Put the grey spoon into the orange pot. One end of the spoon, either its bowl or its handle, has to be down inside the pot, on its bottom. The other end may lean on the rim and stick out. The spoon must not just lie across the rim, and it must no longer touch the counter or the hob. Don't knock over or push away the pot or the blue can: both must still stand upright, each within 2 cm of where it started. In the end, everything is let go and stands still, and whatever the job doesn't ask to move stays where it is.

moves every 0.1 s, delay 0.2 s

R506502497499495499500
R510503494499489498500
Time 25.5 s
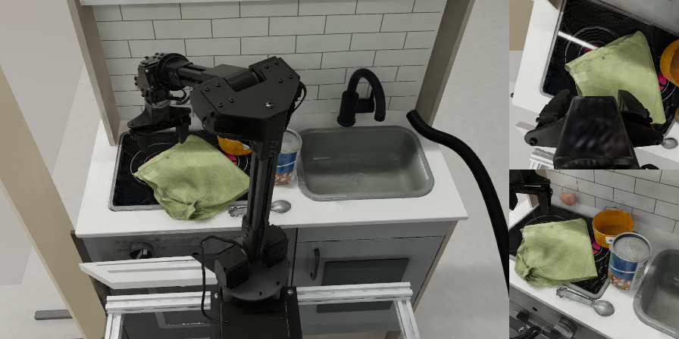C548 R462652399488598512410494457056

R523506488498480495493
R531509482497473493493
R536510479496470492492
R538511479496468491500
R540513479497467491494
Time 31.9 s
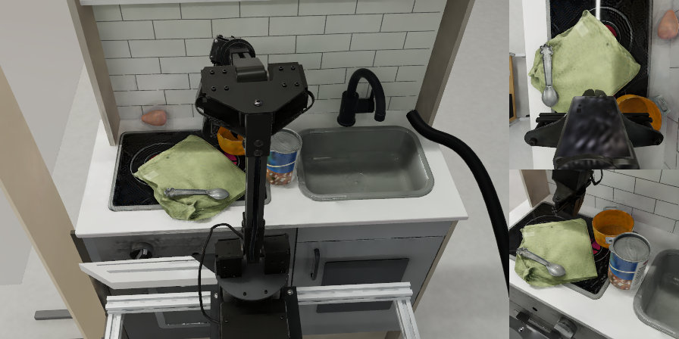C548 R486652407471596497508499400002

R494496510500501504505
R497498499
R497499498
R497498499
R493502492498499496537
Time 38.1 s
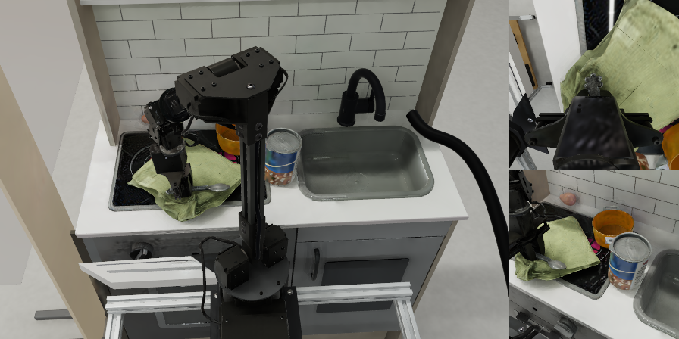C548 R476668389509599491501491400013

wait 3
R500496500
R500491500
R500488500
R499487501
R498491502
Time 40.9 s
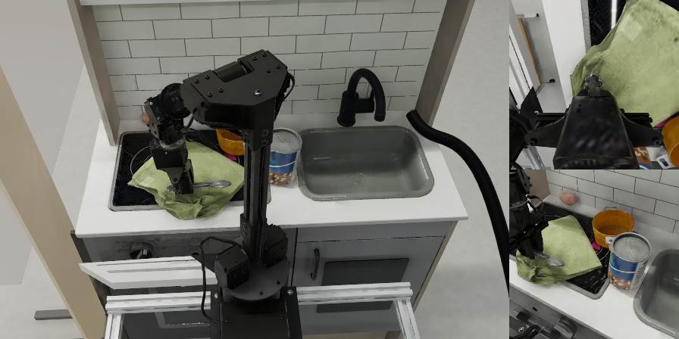C548 R477664388511599489500489401013

R508474541503502530490
R512475549504506535490
R512478550504505535490
R514482550502505533490
R514487549501505532490
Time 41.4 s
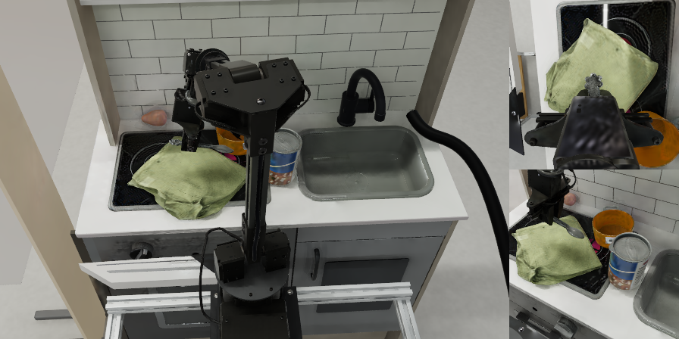C548 R478654404470595494506496400013

R512493538500504524490
R510496527500503517490
R505500513500501509490
R504501505
R503501501
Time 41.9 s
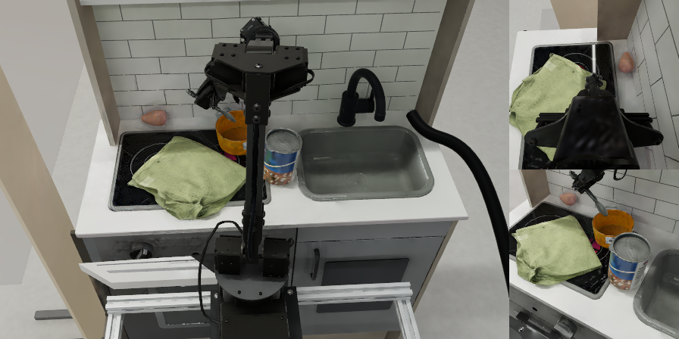C548 R481649422433574498503500400013

R502502502
R502502502
R502501501
R502501501
hold
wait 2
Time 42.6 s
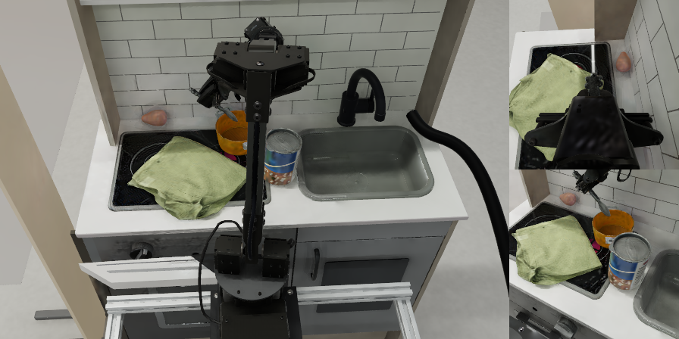C548 R482649423432573498503500400013

hold
R504511501
R509520503499501500490
R511527503
R511528504
R509522502
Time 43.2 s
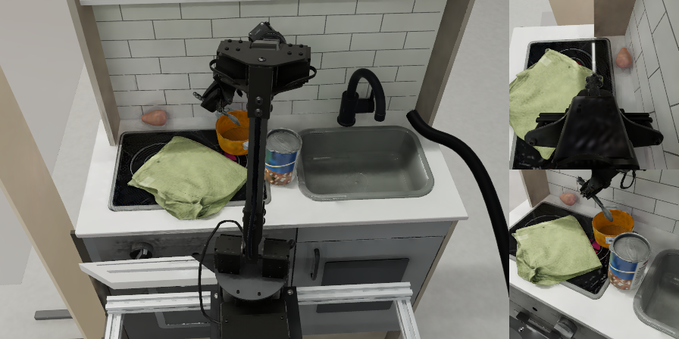C548 R484653424431572498503500400013

R506518500
R504511500
R502508499
R501504499
R501502499
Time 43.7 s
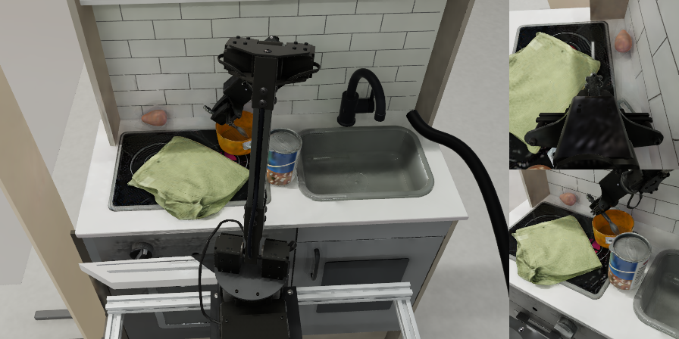C548 R487662425431572498503500400013

R501502499
R501502499
R500502499
hold
hold
R500500500500500499516
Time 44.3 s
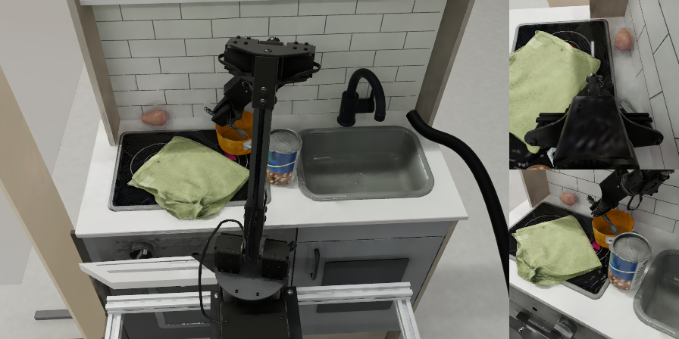C548 R487662425431572498502499400013

R500500500500500499516
R500500499500500500513
hold
hold
hold
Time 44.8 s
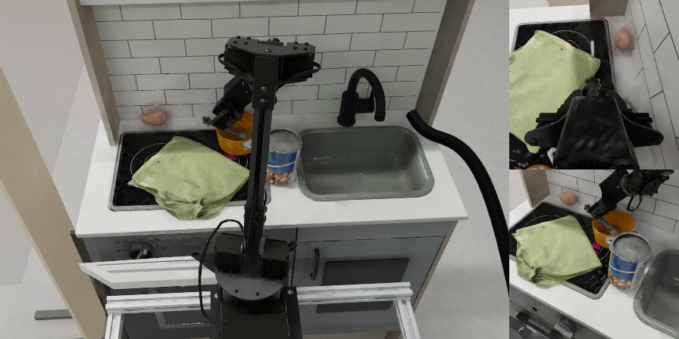C548 R487662425431572498502499400028

hold
R500491500
R500483500
R495475498
R490470494
R482475490
R476482487
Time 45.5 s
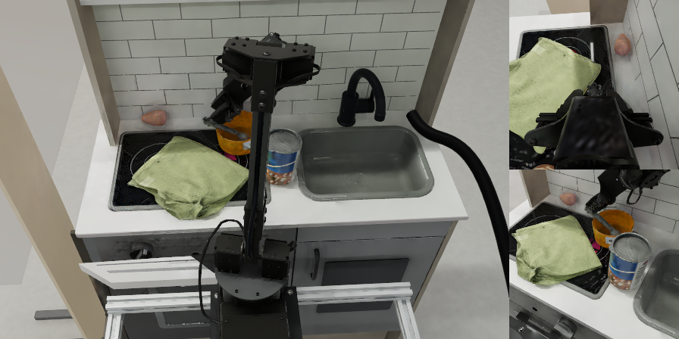C548 R487657424431572499500499400028

R482491490
R493496496
R498499499
R498499499
hold
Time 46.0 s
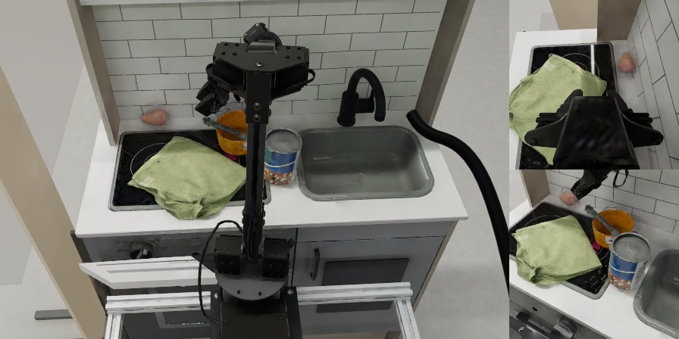C548 R481651421431572499503501400028

hold
R498499500
hold
hold
hold
hold
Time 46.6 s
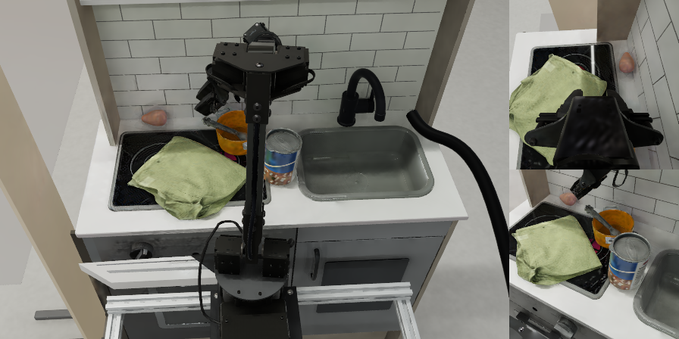C548 R481651421431572499502500400028

hold
hold
hold
hold
hold
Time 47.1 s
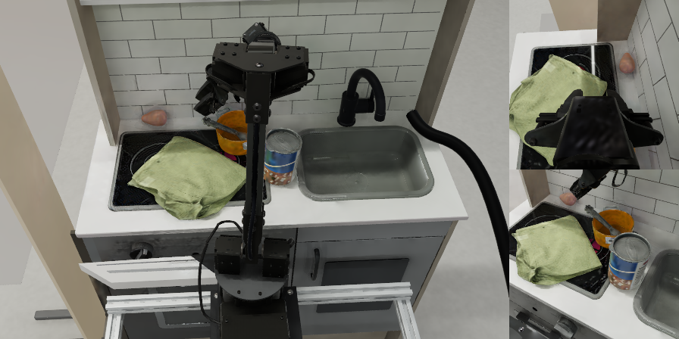C548 R481651421431572499502500400028

hold
hold
hold
hold
hold
